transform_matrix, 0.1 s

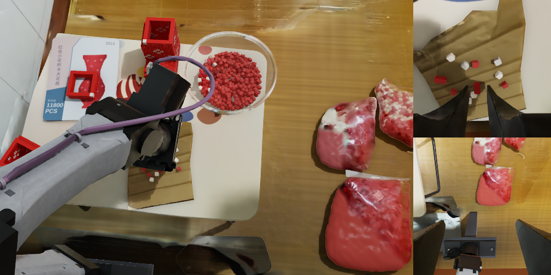R 273 -273 324, 47 0 -88, 1 -100 1, 87. L 227 128 27, 24 -2 -97, -9 -100 0, 21. Camera 50 -4 737, 30 7 -95, 8 -100 -4
right matrix: 0.883 0.008 0.469 0.273 0.010 -1.000 -0.002 -0.273 0.469 0.006 -0.883 0.324; gripper: 0.087
left matrix: 0.965 -0.092 0.244 0.227 -0.090 -0.996 -0.019 0.128 0.245 -0.003 -0.970 0.027; gripper: 0.021

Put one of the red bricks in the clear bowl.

left matrix: 0.967 -0.091 0.239 0.226 -0.089 -0.996 -0.019 0.130 0.240 -0.003 -0.971 0.020; gripper: 0.020
